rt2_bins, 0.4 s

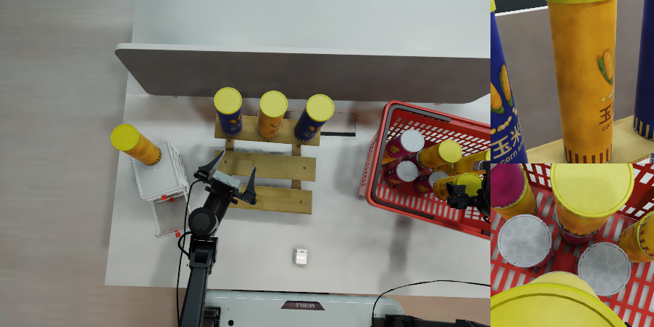R 424 -372 292, 52 0 -85, 5 -100 3, 67. L 462 221 318, 91 -40 -8, -40 -92 -1, 87. Camera 315 193 1079, 19 1 -98, 4 -100 -1

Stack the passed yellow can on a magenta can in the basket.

0 152 95 76 134 136 84 181 172 151 135 128 125 164 1
